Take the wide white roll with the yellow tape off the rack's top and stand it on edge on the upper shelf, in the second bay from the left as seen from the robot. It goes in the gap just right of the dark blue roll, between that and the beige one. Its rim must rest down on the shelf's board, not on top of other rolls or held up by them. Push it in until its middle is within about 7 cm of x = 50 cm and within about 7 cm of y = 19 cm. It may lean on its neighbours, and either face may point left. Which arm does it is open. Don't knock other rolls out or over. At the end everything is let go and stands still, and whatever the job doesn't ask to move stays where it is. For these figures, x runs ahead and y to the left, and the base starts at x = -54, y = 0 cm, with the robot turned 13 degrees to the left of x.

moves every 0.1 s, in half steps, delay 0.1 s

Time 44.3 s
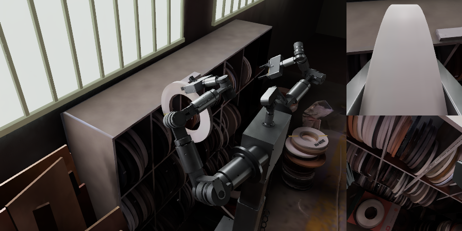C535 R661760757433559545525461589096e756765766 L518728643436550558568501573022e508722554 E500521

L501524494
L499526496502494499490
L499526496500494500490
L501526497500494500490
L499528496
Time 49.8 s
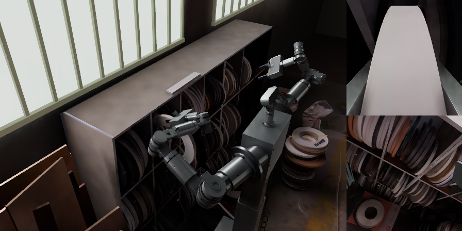C535 R662760757433559545525461589096e756765766 L493798659430550551560501580022e484766569 E500521

L482512512
L489506505
L489506505e498518504
L485506510e496520505
L485508510
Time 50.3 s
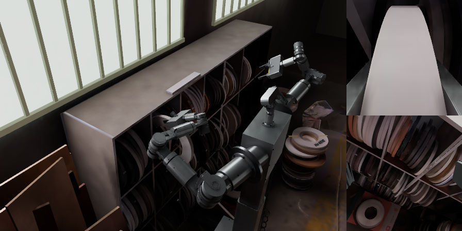C535 R662760757433559545525461589096e756765766 L489801662430549551560501580022e483769569 E500521

L486506507
L487506506
L487506506
L489504505
L490504507
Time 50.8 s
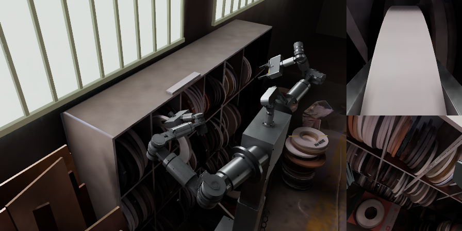C535 R662760757433559545525461589096e756765766 L486803664430550551560501580022e482771569 E500521

L492504505
L492502503
L492502503
L492502503
L492502503
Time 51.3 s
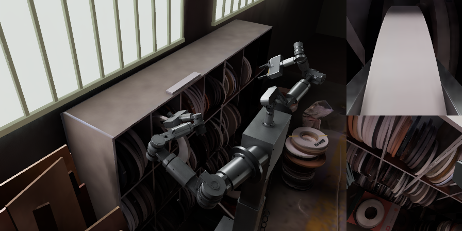C535 R662760757433559545525461589096e756765766 L484804665430550551559501580022e481772569 E500521

L495500503e501512504
L495500503e501512504
L497502502
L496500501
L494500502
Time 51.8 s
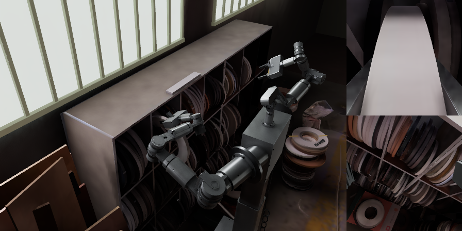C535 R662760757433559545525461589096e756765766 L483804666430550551559501580022e481774569 E500521

L494500502
L494502502
L495502503
L497500502
L496500501
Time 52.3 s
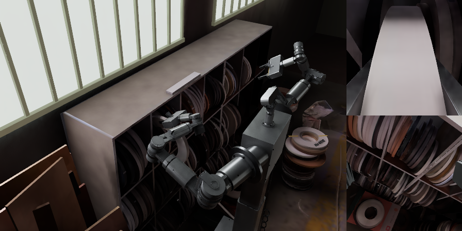C535 R662760757433559545525461589096e756765766 L482805666430550551559501580022e481774569 E500521

L494500502
L494500502
hold
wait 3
L493502504503498501490
L488506508504498502490
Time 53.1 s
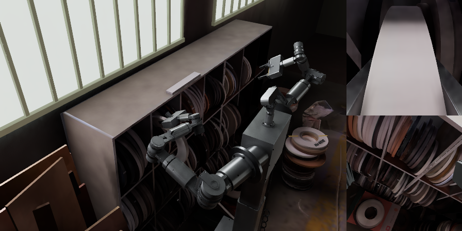C535 R662760757433559545525461589096e756765766 L481805667430549551559501580022e481775569 E500521

L487508509504498502490
L486508507502498503490
L486506507503498505490
L485506510505498504490
L485506510
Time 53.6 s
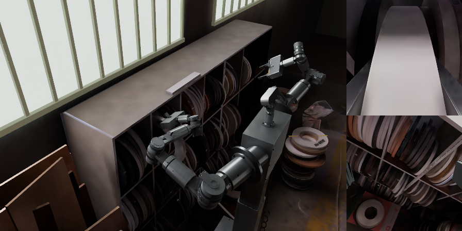C535 R661760757433559545525461589096e756765766 L478807670428546552559500581022e480777569 E500521

L486506507504498502490
L486504507503498505490
L485506510503498505490
L485504510
L484504508504498502490
